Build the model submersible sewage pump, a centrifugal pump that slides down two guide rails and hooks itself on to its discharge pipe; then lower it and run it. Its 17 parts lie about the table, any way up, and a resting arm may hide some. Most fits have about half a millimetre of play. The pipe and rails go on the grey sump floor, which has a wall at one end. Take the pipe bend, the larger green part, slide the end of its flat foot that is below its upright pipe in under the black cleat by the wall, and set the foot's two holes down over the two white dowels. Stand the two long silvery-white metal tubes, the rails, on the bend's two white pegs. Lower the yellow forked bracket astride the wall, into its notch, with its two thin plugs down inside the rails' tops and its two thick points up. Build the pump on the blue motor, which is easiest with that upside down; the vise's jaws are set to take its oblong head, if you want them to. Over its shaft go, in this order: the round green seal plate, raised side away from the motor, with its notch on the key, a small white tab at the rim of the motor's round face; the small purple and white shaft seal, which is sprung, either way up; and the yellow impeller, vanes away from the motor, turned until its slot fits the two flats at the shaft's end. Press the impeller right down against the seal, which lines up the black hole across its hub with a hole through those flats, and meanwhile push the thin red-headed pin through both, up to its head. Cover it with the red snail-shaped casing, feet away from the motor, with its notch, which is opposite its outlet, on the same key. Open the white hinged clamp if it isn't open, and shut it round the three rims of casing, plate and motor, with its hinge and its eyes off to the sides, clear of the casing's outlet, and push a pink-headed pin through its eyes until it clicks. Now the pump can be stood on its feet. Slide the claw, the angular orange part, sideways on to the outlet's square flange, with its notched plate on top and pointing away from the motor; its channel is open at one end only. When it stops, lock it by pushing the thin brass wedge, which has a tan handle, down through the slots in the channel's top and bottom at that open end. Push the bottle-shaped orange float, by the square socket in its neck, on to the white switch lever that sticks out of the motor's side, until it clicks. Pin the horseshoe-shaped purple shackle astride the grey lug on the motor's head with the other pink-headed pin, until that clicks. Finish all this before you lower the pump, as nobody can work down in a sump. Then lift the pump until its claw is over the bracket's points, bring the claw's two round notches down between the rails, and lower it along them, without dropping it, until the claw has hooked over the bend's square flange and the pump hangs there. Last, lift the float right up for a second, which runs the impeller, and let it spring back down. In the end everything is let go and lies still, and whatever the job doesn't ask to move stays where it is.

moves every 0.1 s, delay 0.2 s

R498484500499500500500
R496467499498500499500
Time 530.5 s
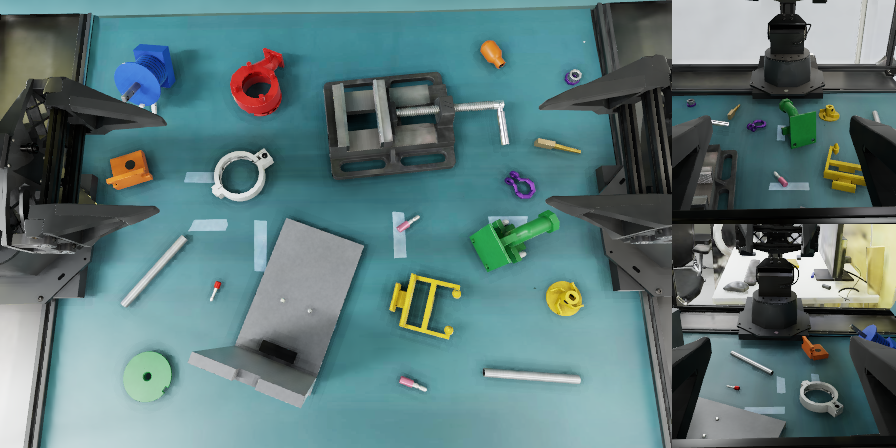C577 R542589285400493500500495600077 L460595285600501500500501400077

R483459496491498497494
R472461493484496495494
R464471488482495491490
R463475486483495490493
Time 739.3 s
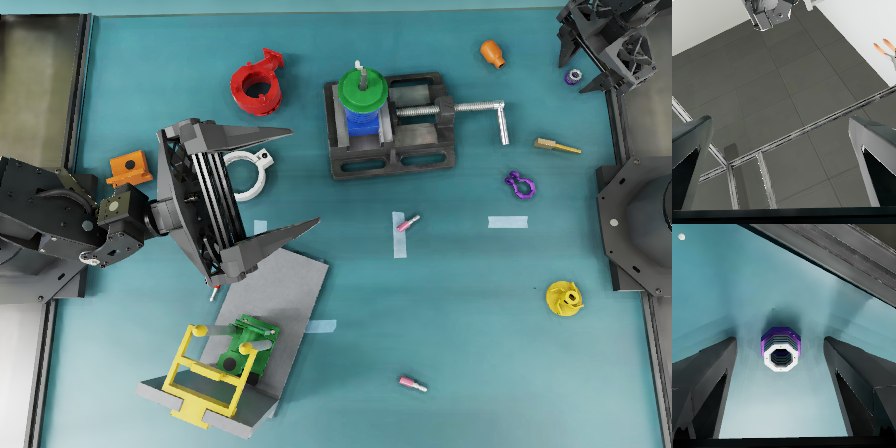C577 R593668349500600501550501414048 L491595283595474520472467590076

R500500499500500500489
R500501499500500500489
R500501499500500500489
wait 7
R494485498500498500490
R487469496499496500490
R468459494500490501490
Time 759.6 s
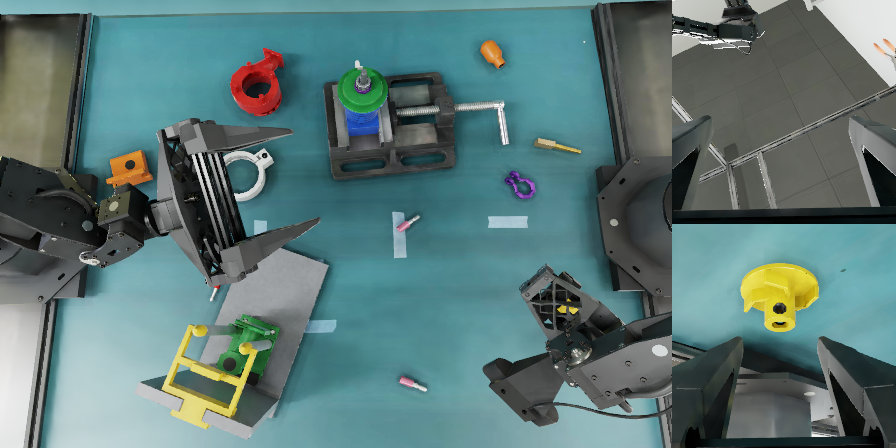C577 R577658258537586535430501571041 L491595283595474519472467590077

R502509503
R502508503
R501508503
R502508503
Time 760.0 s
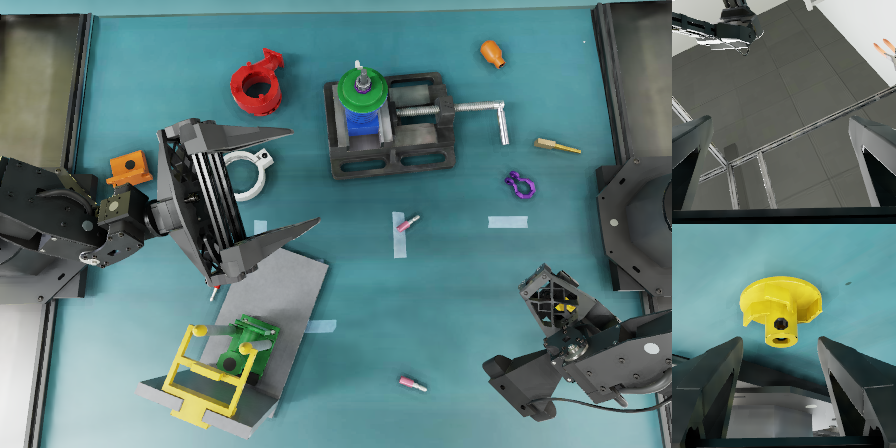C577 R578661259537586535430501571041 L491595283595474519472467590077

R501506502
R501504502
R500502502
hold
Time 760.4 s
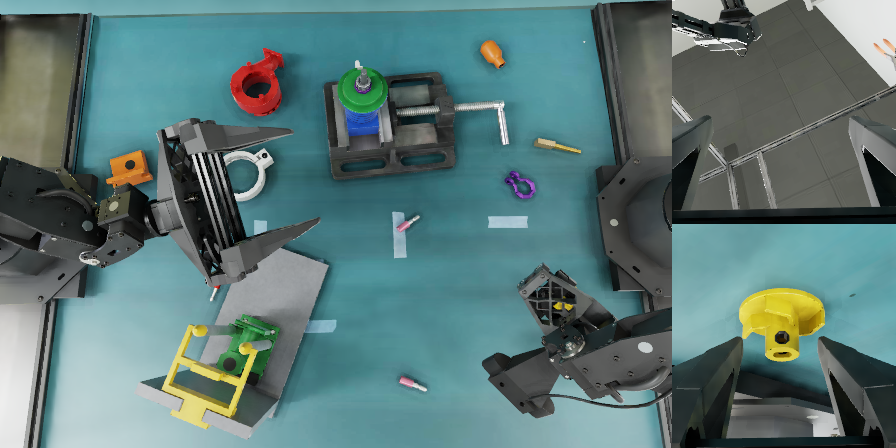C577 R579663260537586535430501571041 L491595283595474519472467590077

hold
hold
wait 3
R500499500500500500467
R500499500500500500467
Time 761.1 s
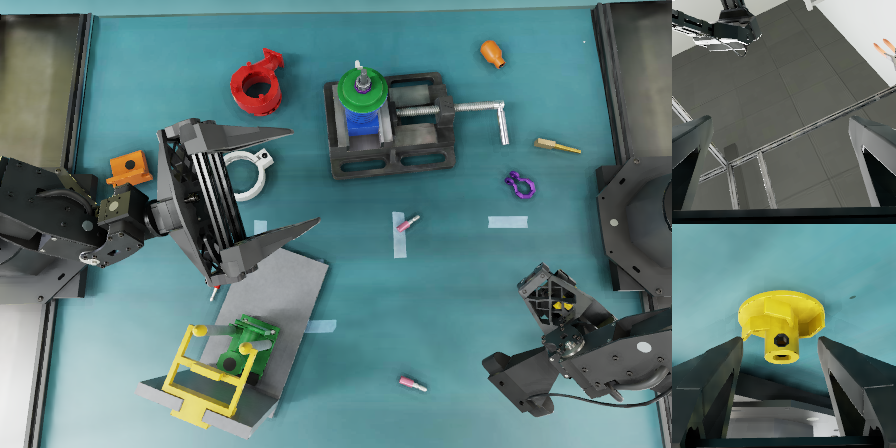C577 R579664260536586535430501571041 L491595283595474519472467590077

R500500501500500500480
R500500501500500500491
R500500500500500500491
R500500500500500500491
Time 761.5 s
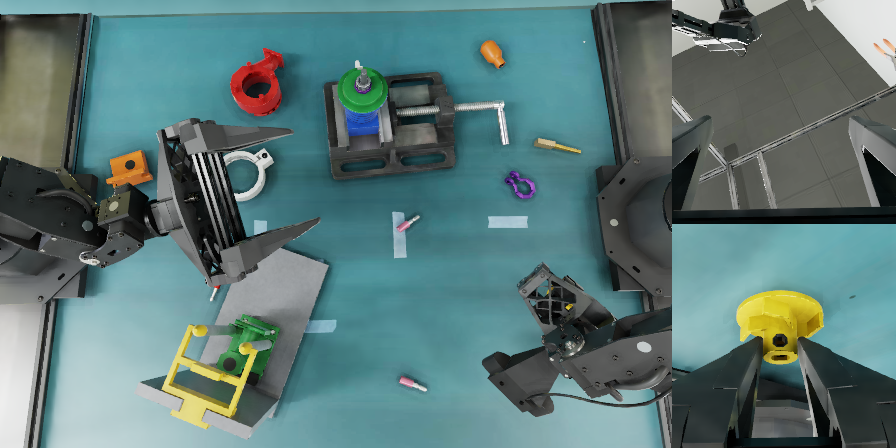C577 R579664260536586535430501571019 L491595283595474519472467590077

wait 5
R498488501500502501490
R496476503500505502490
R492475505499512506490
R488480505497517509490
R486486506497520510490
R487488507498521510490
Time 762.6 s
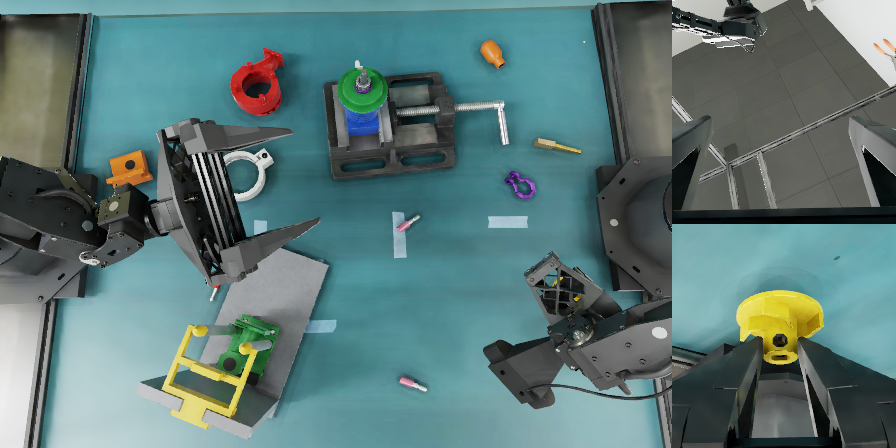C577 R579659262537586534434499575019 L491595283595474519472467590077

R488490507498522509490
R488491508498522508490
R487491508499522508490
R488491509499522508490
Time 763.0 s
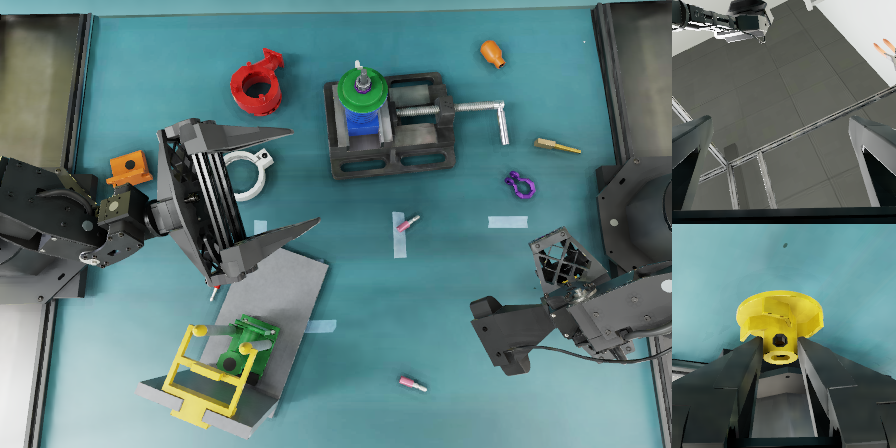C577 R574654265534592522459494591019 L491595283595474519472467590077

R487491509499522508490
R486491509499522508490
R486492509499522508490
R485491509499522507490
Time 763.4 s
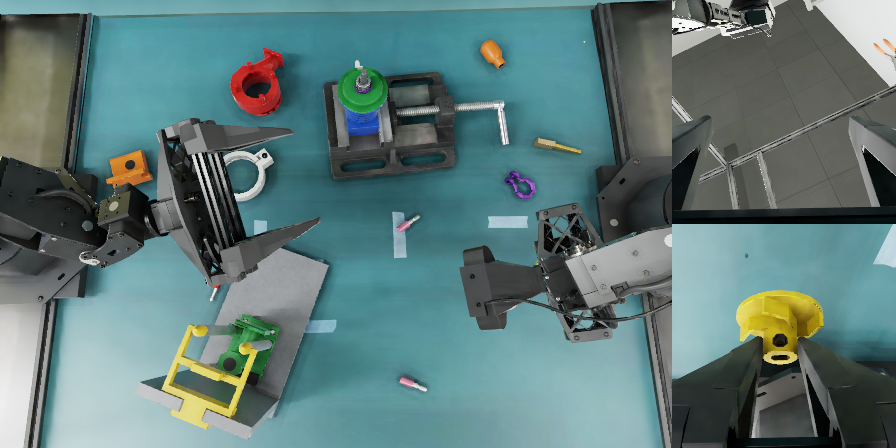C577 R570652269531594513486491599019 L491595283595474519472467590077

R485491509499522507490
R484491510499522507490
R482490509499522508490
R480489509499523509490
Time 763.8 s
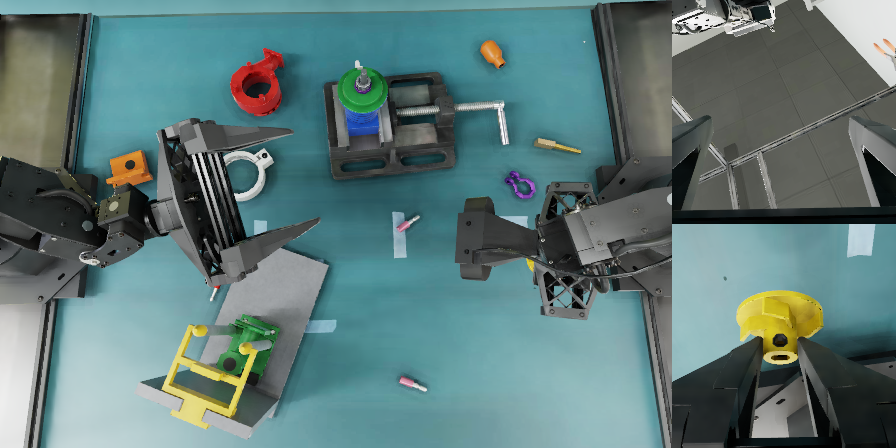C577 R567650273527596505514491599018 L491595283595474519472467590077

R480488509499523508490
R479488511499522508490
R478487511499522508490
R478488511500523508490
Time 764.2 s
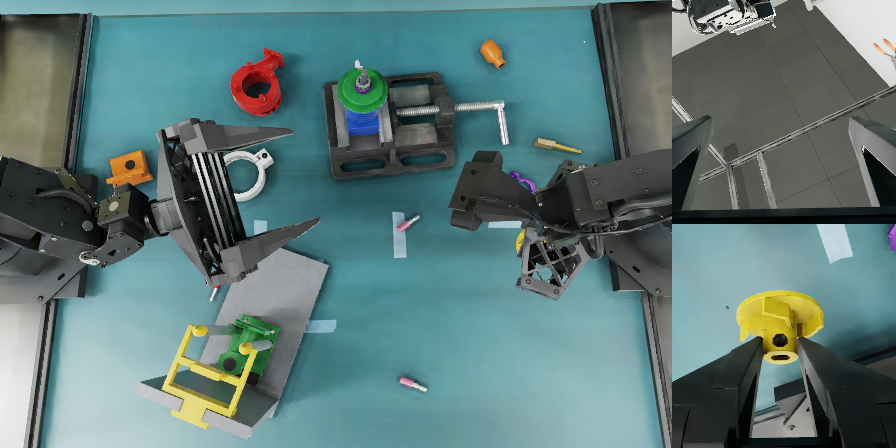C577 R563647277521598499541492591018 L491595283595474519472467590077

R479487511500523508490
R478487512499522508490
R478486513499522508490
R478487513499522507490
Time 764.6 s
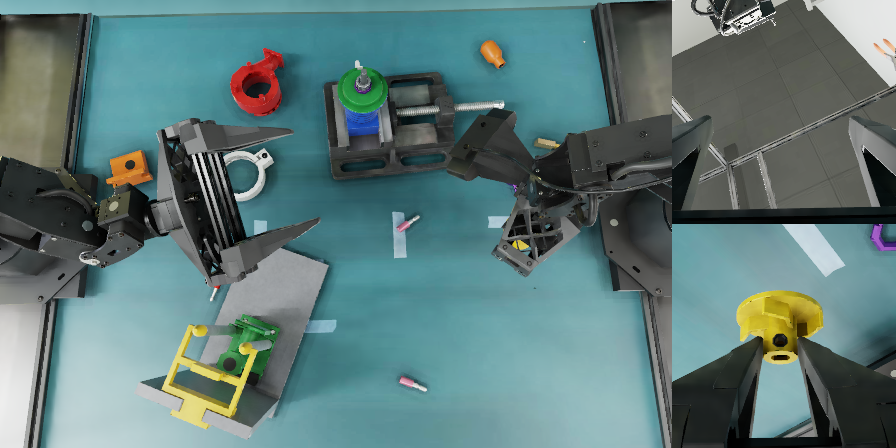C577 R558645281514599494565495576018 L491595283595474519472467590077

R478486513499523507490
R477486513499522507490
R478486514499522507490
R477486515499522507490
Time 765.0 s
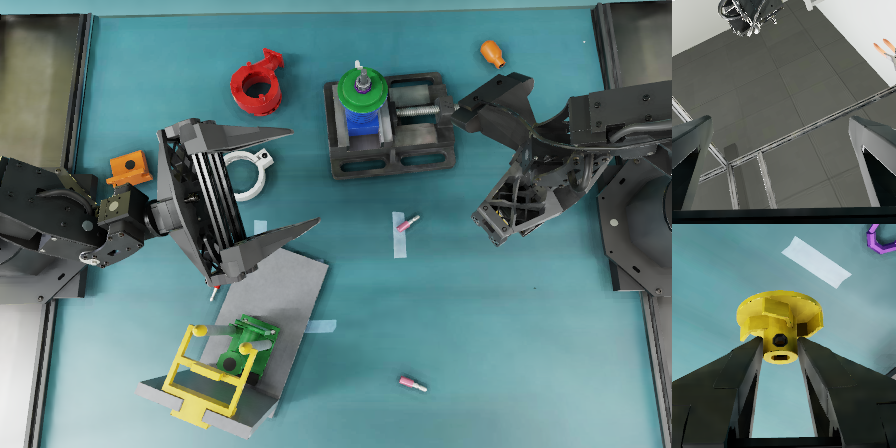C577 R553642286506599491584500555018 L491595283595474519472467590077

R477485515499522507490
R477486515498522507490
R476486516498522507490
R476486516498523506490
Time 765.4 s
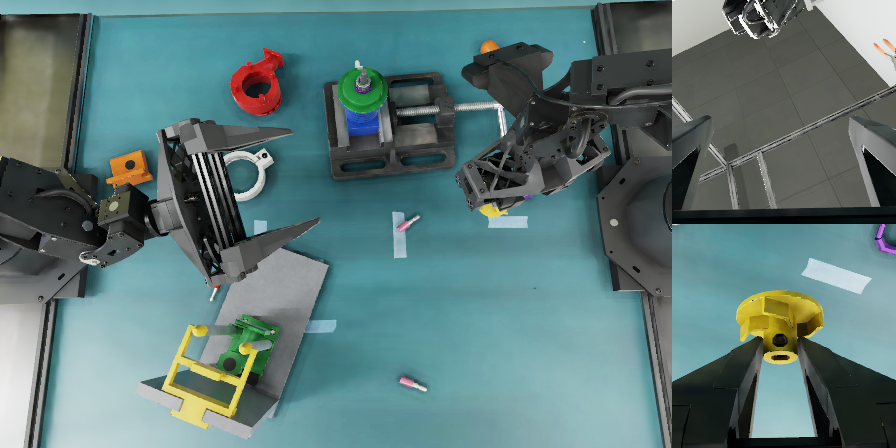C577 R548639290498599489595505530018 L491595283595474519472467590077

R476485517498523506490
R477486516498522506490
R477486517497522506490
R476486517497522506490
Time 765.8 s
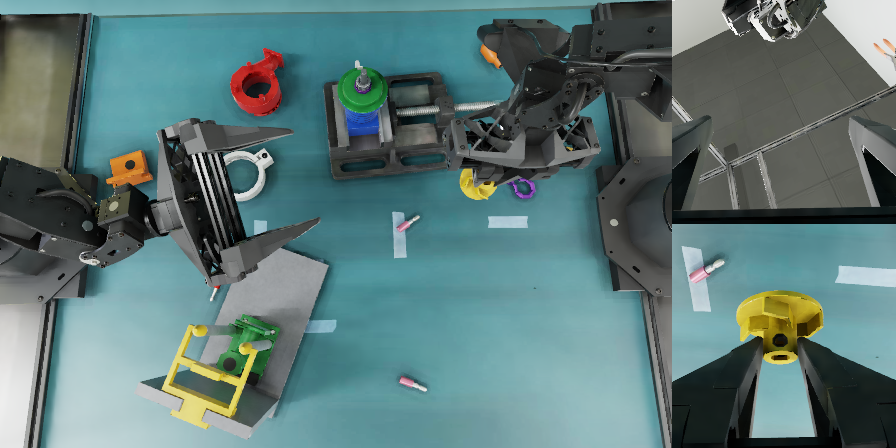C577 R543635296490599488599510501018 L491595283595474519472467590077

R476485518497522506490
R476485518497522506490
R476485519497522506490
R476484518496521506490
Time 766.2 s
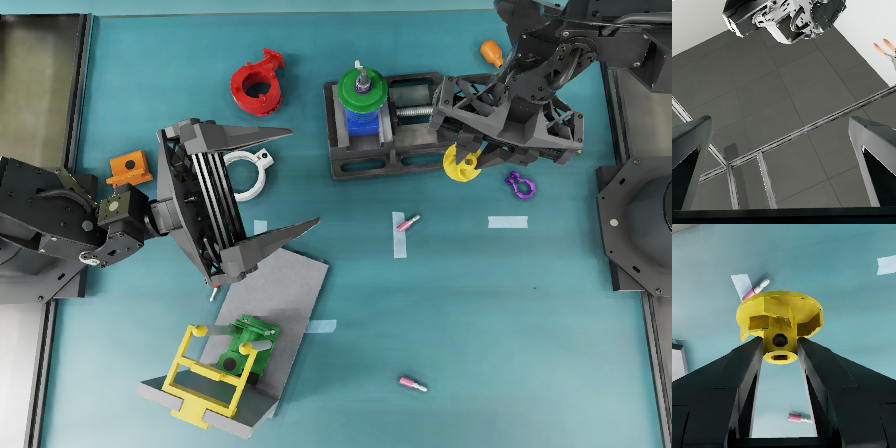C577 R537632301483598488595514473018 L491595283595474519472467590077

R475483519496521506490
R475483519496522506490
R476484519495522507490
R476483520495521507490
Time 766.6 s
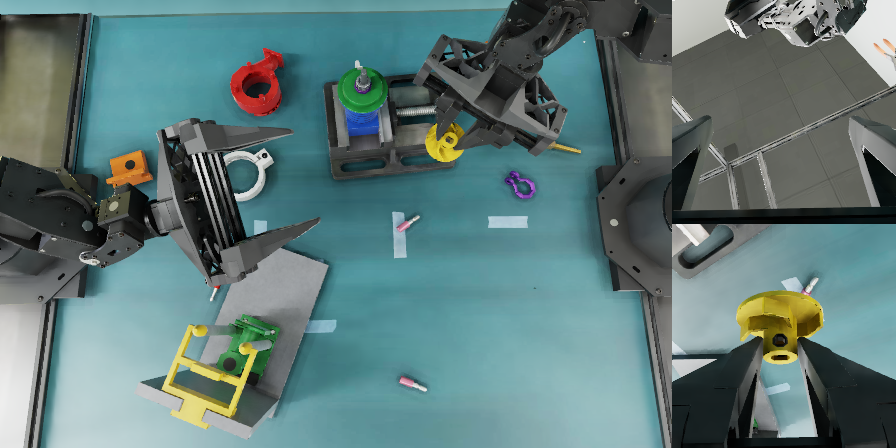C577 R531629307475596489584515447018 L491595283595474519472467590077

R476483521495521507490
R475482520495521507490
R475482520494521507490
R475482520494521507490
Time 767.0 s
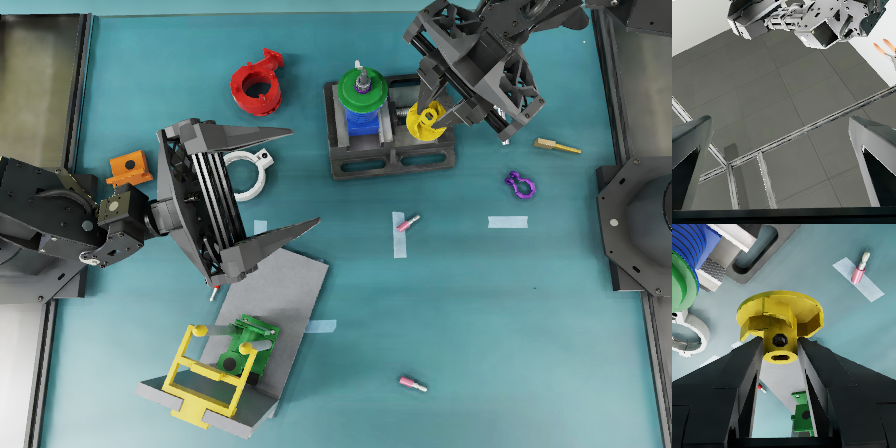C577 R525625313468594490565515426018 L491595283595474519472467590077

R476482521494521507490
R476482521494521507490
R475483521493521507490
R475483521493521507490
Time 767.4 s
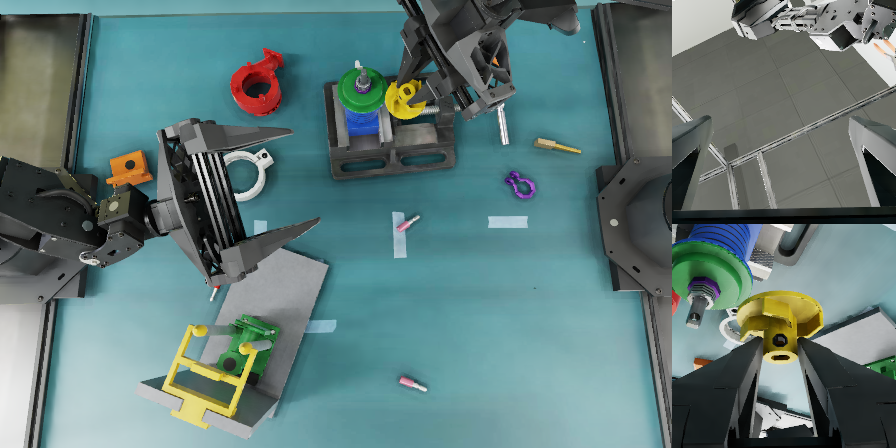C577 R519622318462592492545511412018 L491595283595474519472467590077

R476485521493518506490
R478487519494515506490
R481490516495512505490
R486494511498507504490
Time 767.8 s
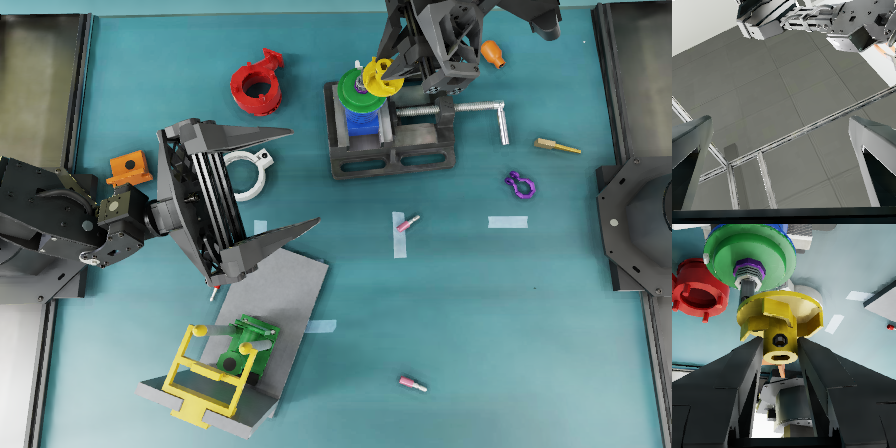C577 R511620325455589494519503402018 L491595283595474519472467590077

R490497507500503504490
R492499505501501503490
R494500504
R495502504
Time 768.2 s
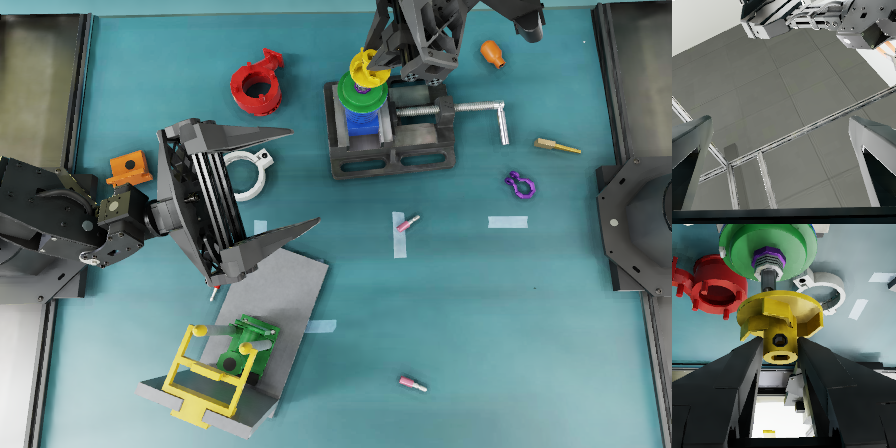C577 R508620327453588495511500401018 L491595283595474519472467590077

R496502503
R497501503
R498501502
R497499502
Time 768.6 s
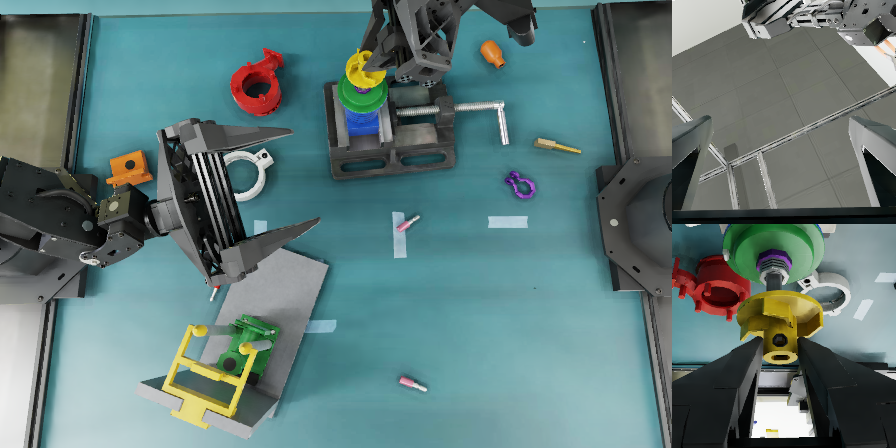C577 R507622328452588495510500401018 L491595283595474519472467590077

R497497502
R497496502
R497495501
R497495501
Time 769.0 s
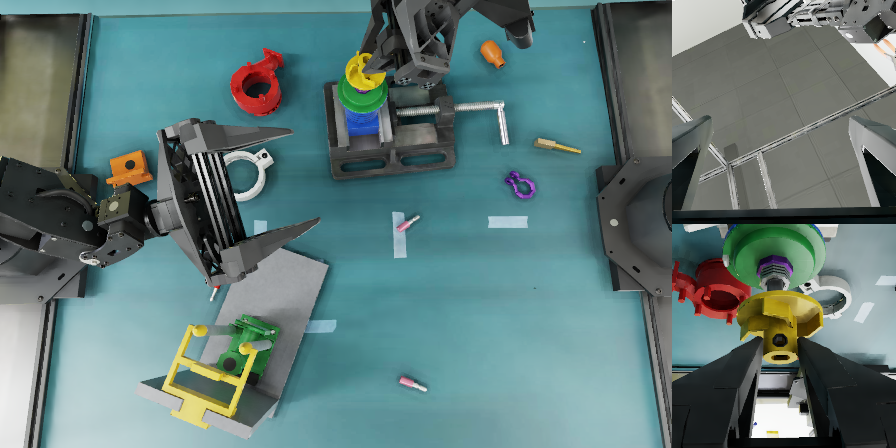C577 R507623328452588495510500401018 L491595283595474519472467590077

R498496501
R499496501
R499496501
R499496501
R499496501
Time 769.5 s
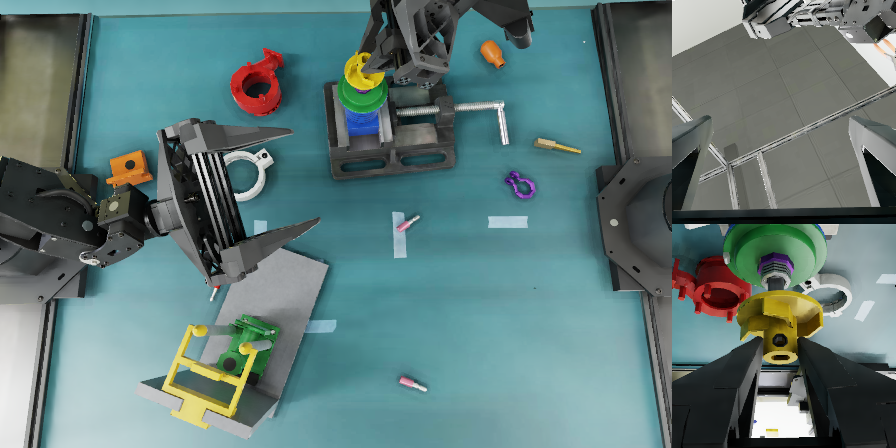C577 R507623328452588495510500401018 L491595283595474519472467590077

R499496501
R499497500
R500497500
R500499500
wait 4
R500500500500501501490
R500500501500502501490
hold
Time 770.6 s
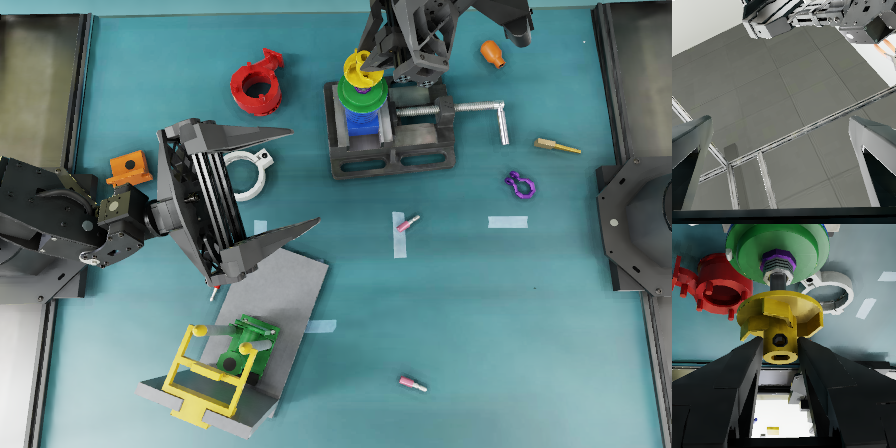C577 R507623329451587495510500401018 L491595283595474519472467590077

R501503499
R502503499
R501503499
hold
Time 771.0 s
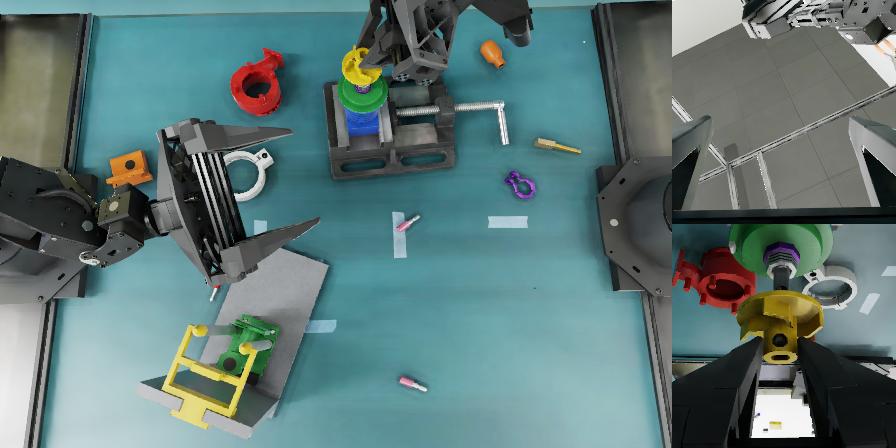C577 R506622329450587496509501400018 L491595283595474519472467590077

hold
hold
hold
hold
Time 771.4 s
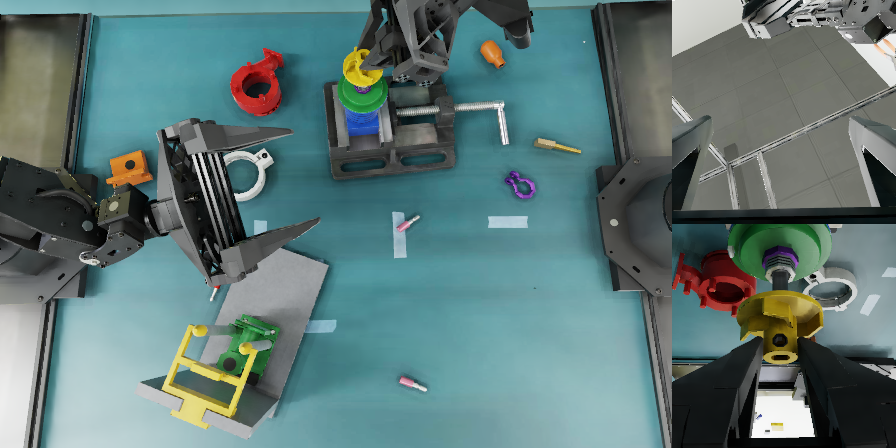C577 R506622329450587496509501400018 L491595283595474519472467590077

hold
R500501500
R500503500
R500504499
R500504500
R500505500
R500505500
R500504500
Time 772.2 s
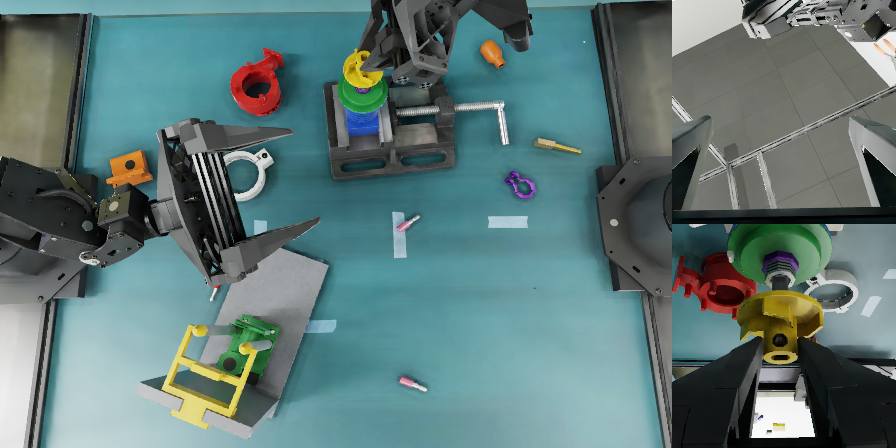C577 R507623329450587497508501400018 L491595283595474519472467590077

R500503500
R500503500
R500502500
R500502500
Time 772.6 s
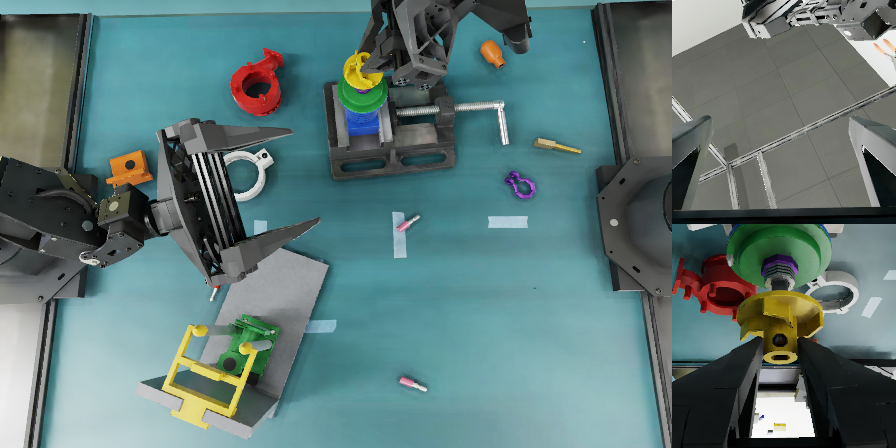C577 R507624329450587497508500400018 L491595283595474519472467590077

R500502500
R500502500
R500502500
R500502500
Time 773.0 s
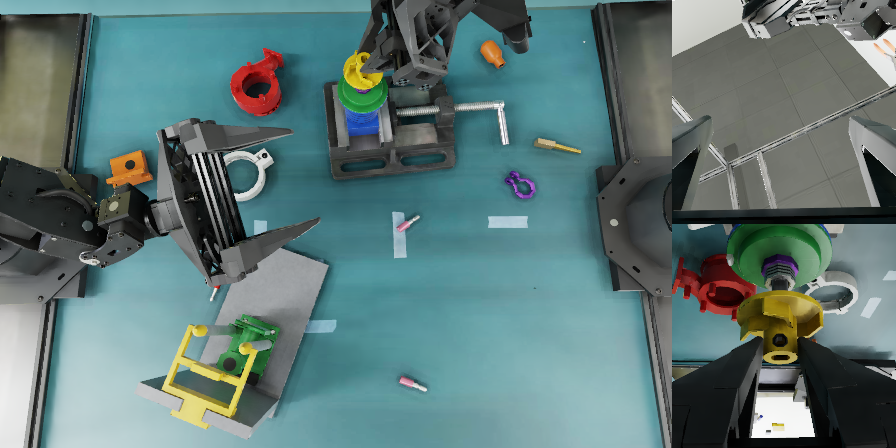C577 R507624329450587497508501400018 L491595283595474519472467590077

R500502500
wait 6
R500503500
R500506500
R500508500
R499508500
R499504500
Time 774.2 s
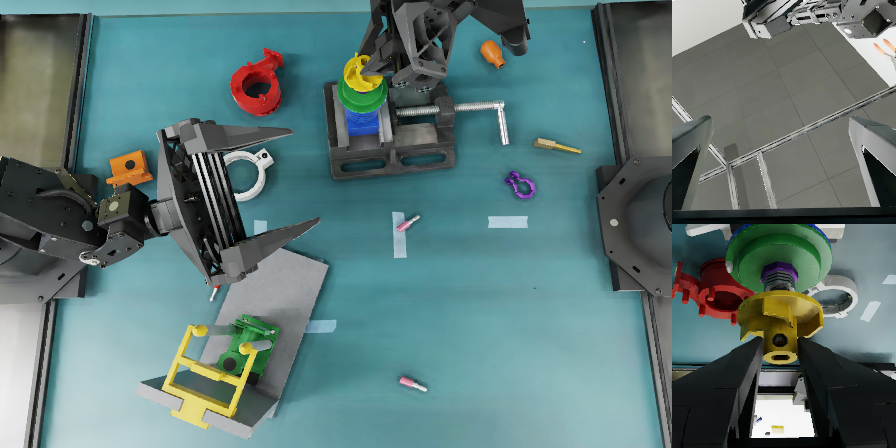C577 R507626329450587496509501400018 L491595283595474519472467590077

hold
hold
hold
R500504500
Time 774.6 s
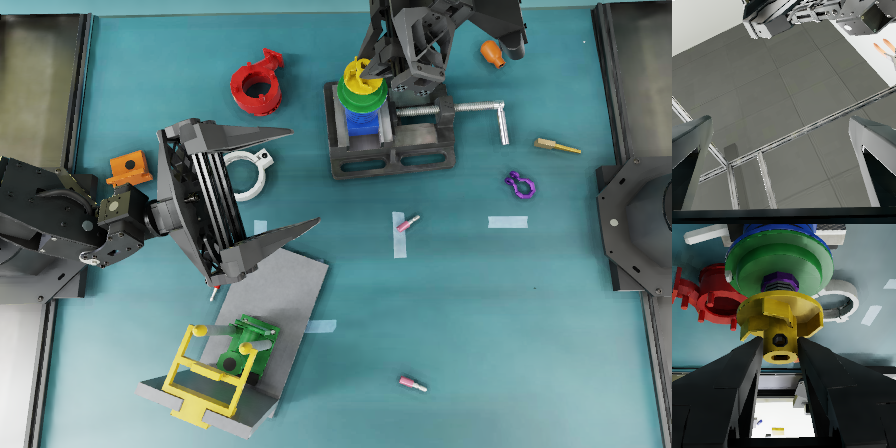C577 R507627329450587496508500400018 L491595283595474519472467590077

R500507500
R499507500
R500507500
R500508500
R501509500
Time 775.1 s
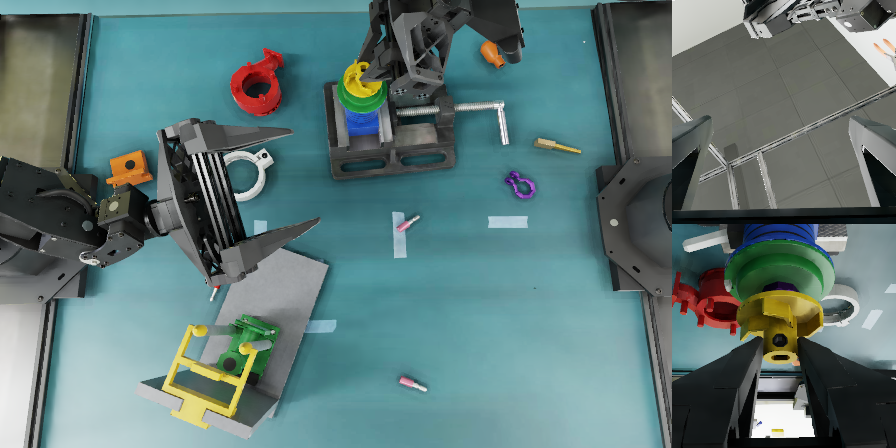C577 R507629329450587496509501400018 L491595283595474519472467590077

R501507500
R501505500
R501504500
R501504500
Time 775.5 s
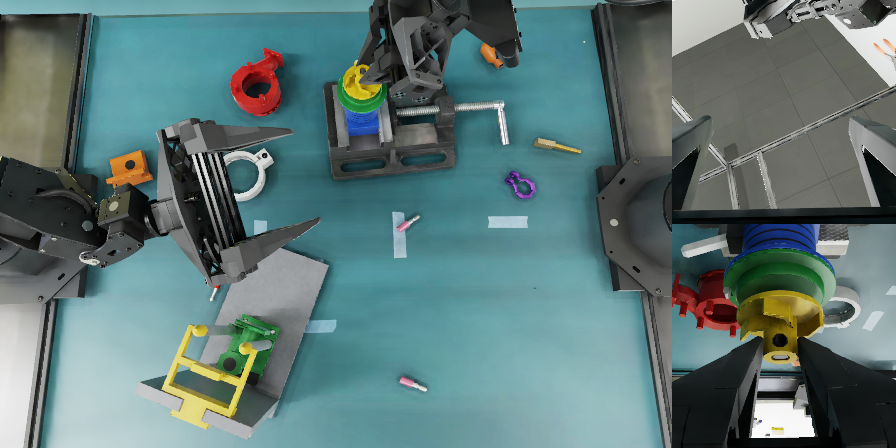C577 R506630329449586496509501400018 L491595283595474519472467590077

R501504500
R501504500
R501504500
R501504500
R502504500
R502504500
R502504500
R501504500
R501504500
R501504500
R502506499
R503508499499500498490
R503508500
R502508499
R502507499
R502507500
R502507499
R502507500
R502507500
R502507500
R502507500
R502507500
R502507500
R502507500
R502507500
R502507500
R502507500
R502507500 L492500498504499502500
R502507500 L484500496508499505500
R502507500 L484502495513499508500
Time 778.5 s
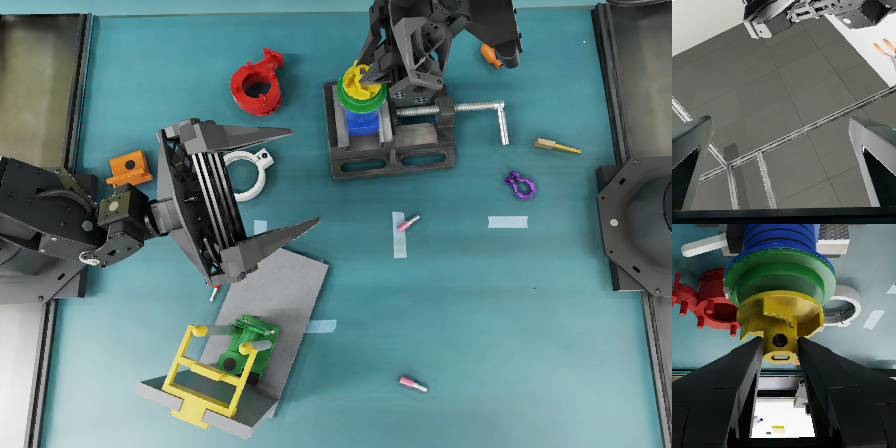C577 R506630329449586497508501400018 L491595283595474520472466590077

R502507500 L487505496517499510500
R502507500 L491509498519499511494
R502507500 L492510498520499511494
R502507500 L493511498520500511493
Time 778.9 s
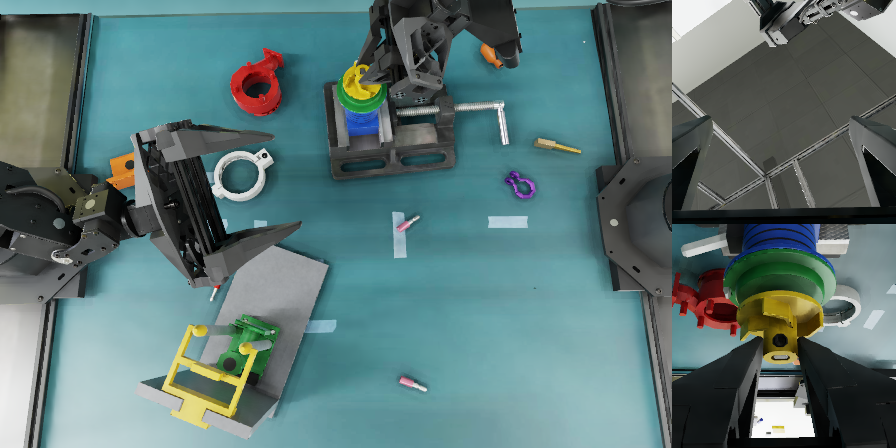C577 R506630329449586497508501400018 L487596282596480517475449582076

R502507500 L493510499520500511500
R502507500 L493511499521500511495
R502507500 L493511501521500511500
R502507500 L493512501521501511495
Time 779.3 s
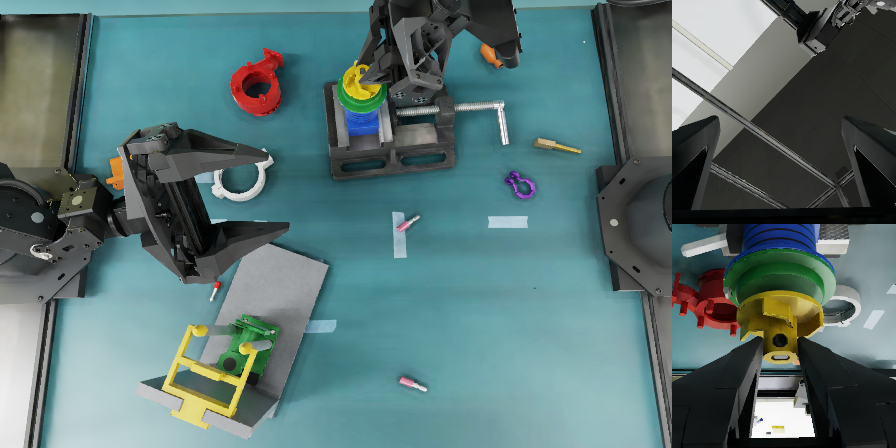C577 R506630329449586497508501400018 L485599280599489513483427566068

R502507500 L493513502521501511500
R502507500 L494512502521501510495
R502507500 L494513502521502510500
R502507500 L494513502521502510495
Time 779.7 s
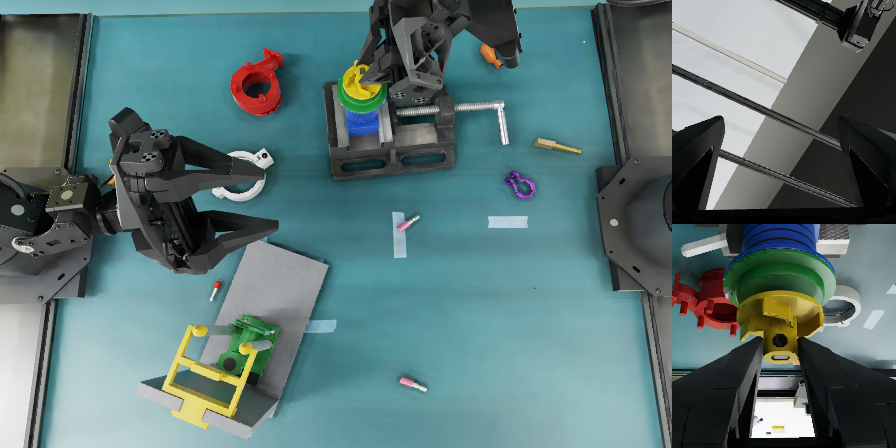C577 R506630329449586497508501400018 L483602279600499509495411545062

R502507500 L494513502521503510500
R502507500 L494513501521504510495
R502507500 L494513502522504510500
R502507500 L494513502522504510495
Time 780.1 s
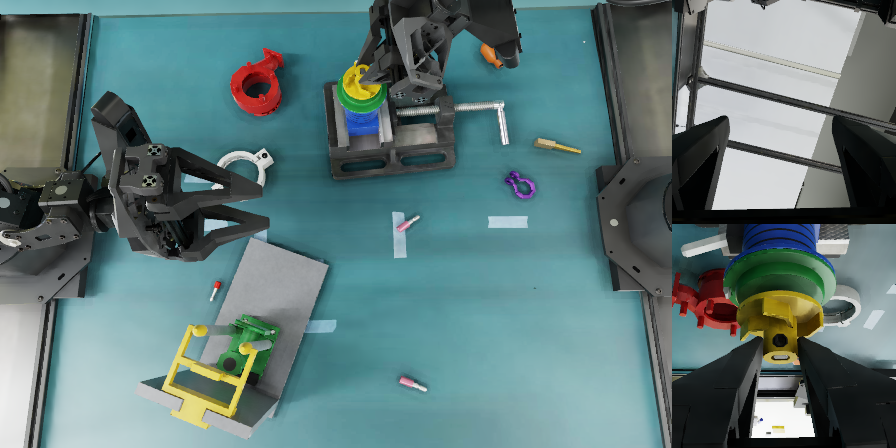C577 R506630329449586497508501400018 L481606278600508505507402520057

R502507500 L494513501521505509500
R502507500 L494514501521505509495
R502507500 L494514502521506509500
R502507500 L494513501521506509494
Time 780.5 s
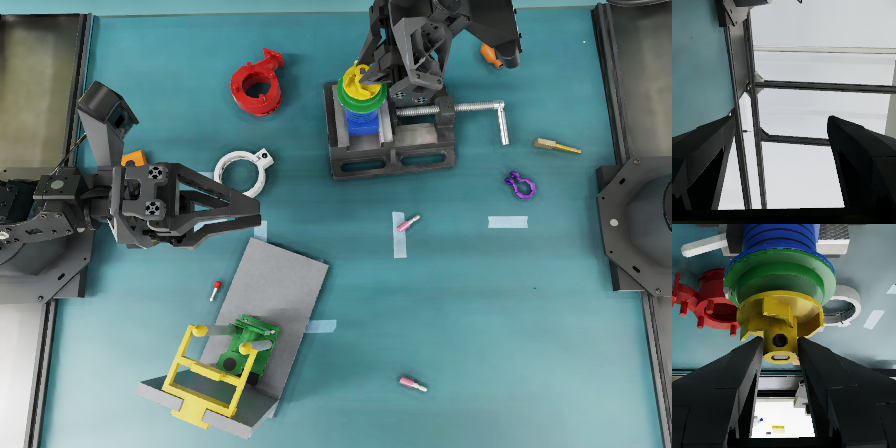C577 R506630329449586497508501400018 L479609277598517502517402493051

R502507500 L495513502521507509500
R502507500 L495512501520508509495
R502507500 L495512502520508508500
R502507500 L496509501521508507495
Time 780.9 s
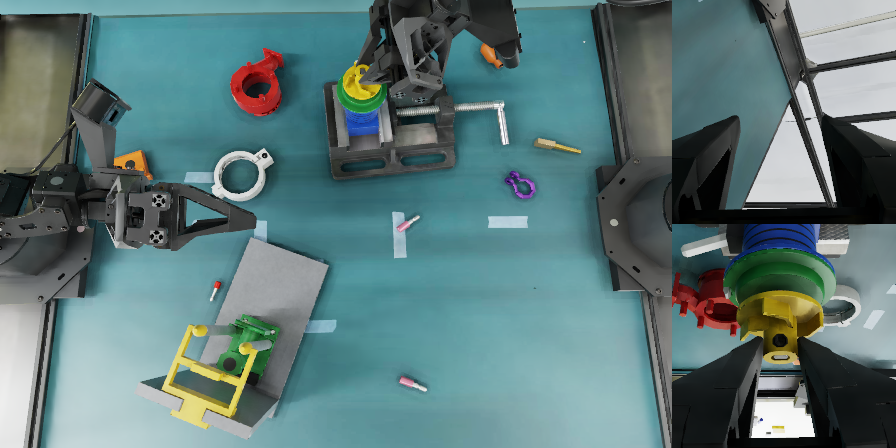C577 R506630329449586497508501400018 L477614276596527499525409466045

R502507500 L496509500520509507500
R502507500 L497508501519509507495
R502507500 L497506501519510507500
R502507500 L498506501519510507495
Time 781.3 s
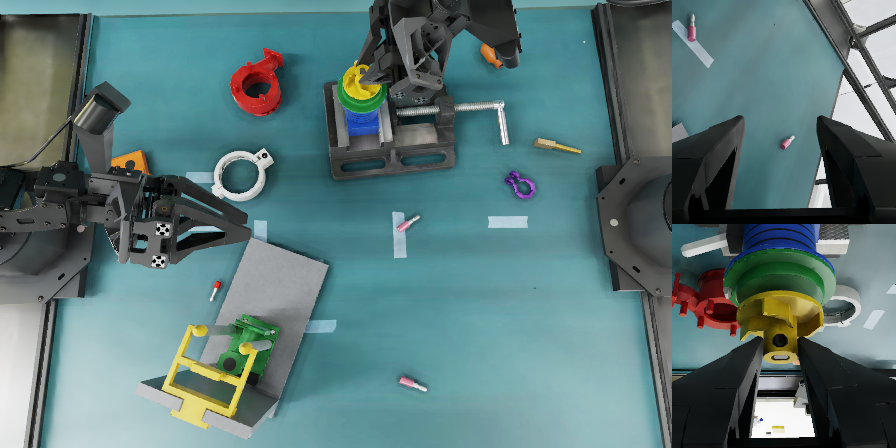C577 R506630329449586497508501400018 L474619276593537495528424441039

R502507500 L498505501518510506500
R502507500 L498505501516510506495
R502507500 L498504501514509505500
R502507500 L499502501512507504500
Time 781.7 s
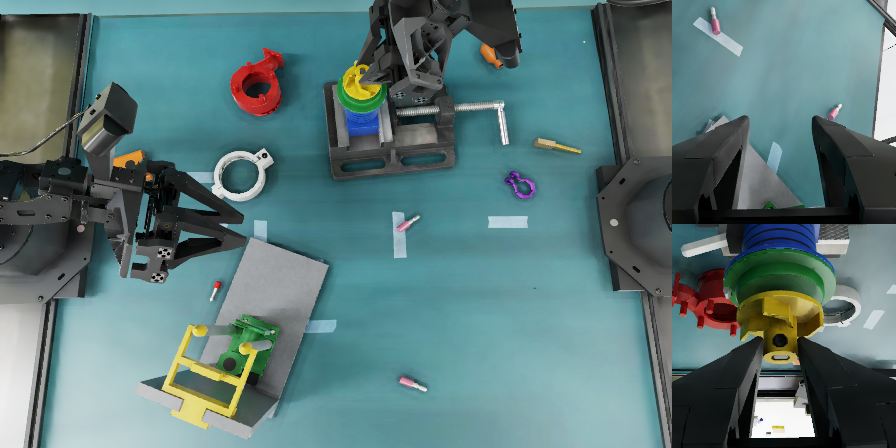C577 R506630329449586497508501400018 L473622276589545492524440423035

R502507500 L499502501513508504500
R502507500 L500502501514509504500
R502507500 L500502502512507504500
R502507500 L501500502506504502500
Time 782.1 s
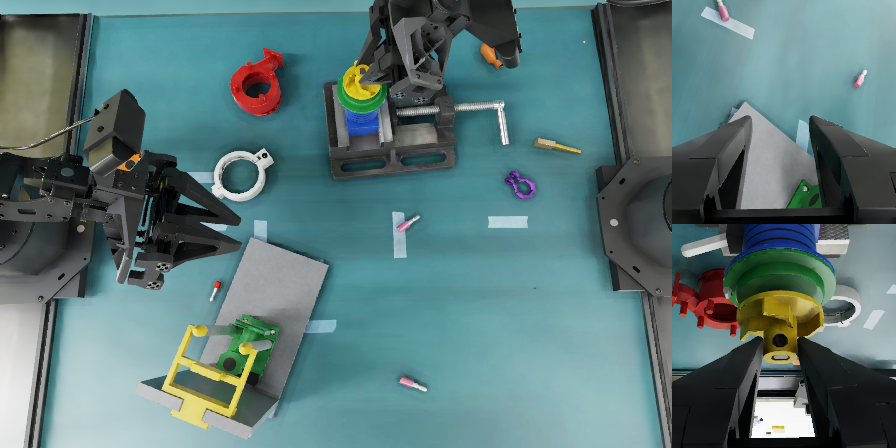C577 R506630329449586497508501400018 L471625275584553489516457411032

R502507500 L503499503
R502507500 L503497503
R502507500 L503498503
R502507500 L503498502
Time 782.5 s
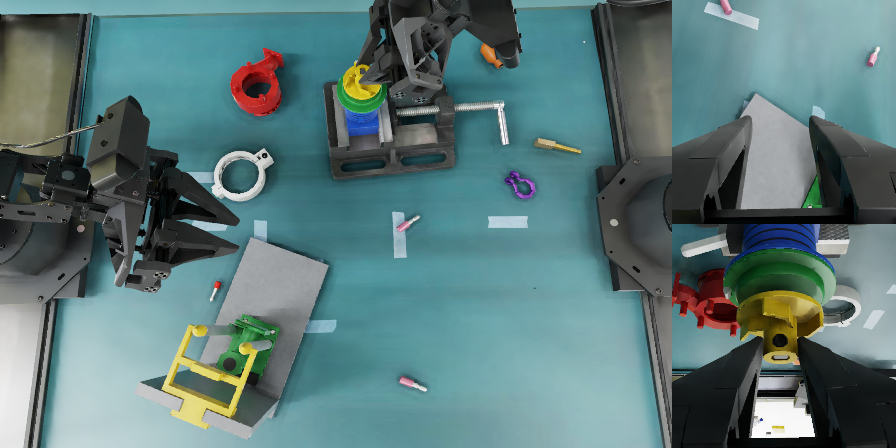C577 R506630329449586497508501400018 L470626275582556489511465407032

R502507500 L503497502
R502507500 L503498502
R502507500 L502499502
R502507500
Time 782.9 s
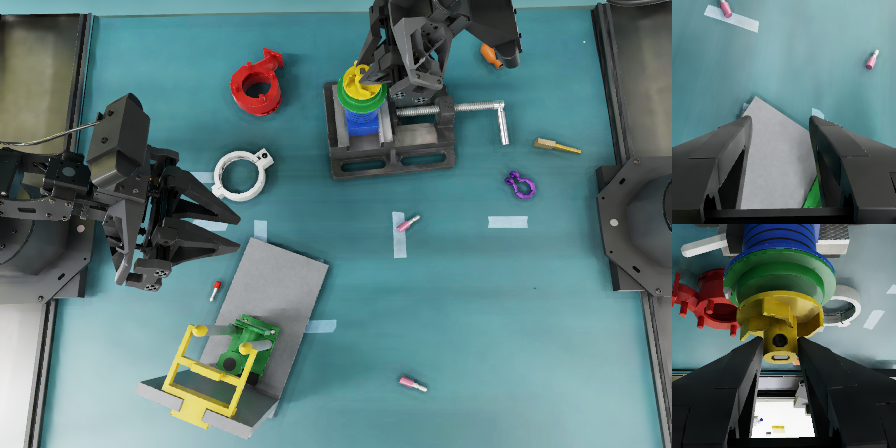C577 R506630329449586497508501400018 L470625275582556489512464407032

R502507500
R502507500
R502507500
R502507500
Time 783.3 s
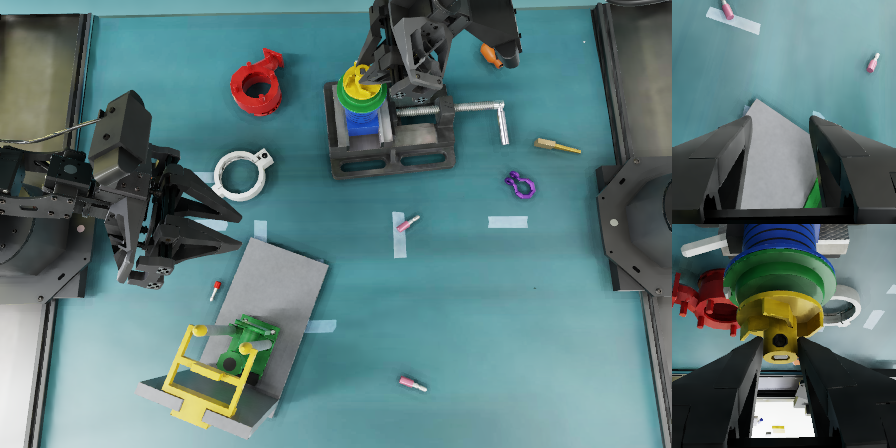C577 R506630329449586497508501400018 L471625276582556489512464408032

R502507500 L498504499507505502493
R502507500 L496507499513510505493
R502507500 L495509498516514506493
R502507500 L494510499516516507500
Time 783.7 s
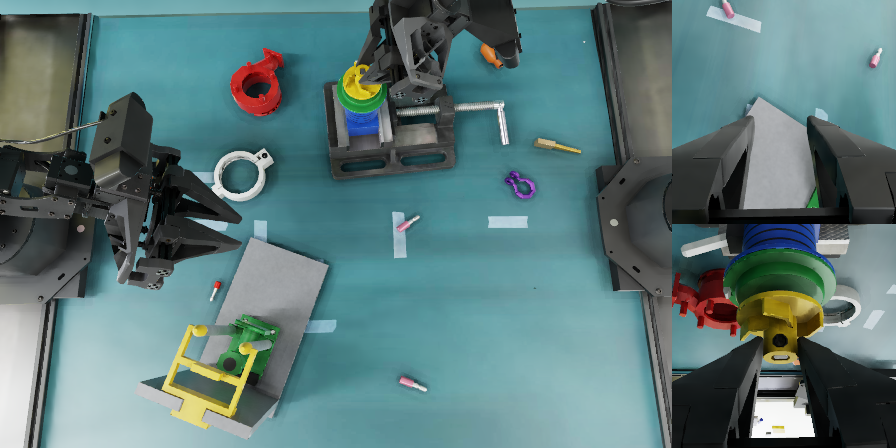C577 R506630329449586497508501400018 L471625276582557489511466407029

R502507500 L494510499514516507495
R502507500 L494510498513515507500
R502507500 L495510497512516507495
R502507500 L494510497512517507500
